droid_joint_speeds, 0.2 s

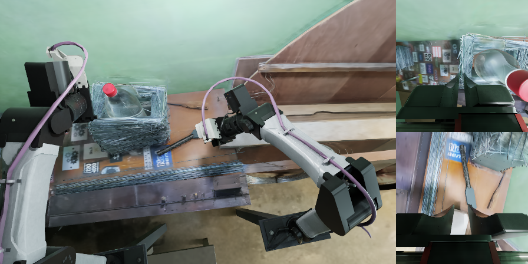R joints 21 106 75 -38 -40 -72, 349 -86 96, 3 70 -71, 98 13 17, 36. L joints -11 106 113 -60 -13 -1, 444 262 261, 63 11 -77, -4 -98 -17, 11. Camera 149 -2 814, 30 -5 -95, -18 -98 0

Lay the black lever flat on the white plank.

[0.22, 0.52, 0.29, 0.26, -0.02, -0.09, 0.60, -0.01, 0.01, 0.02, -0.02, 0.00, 0.00, 0.88]
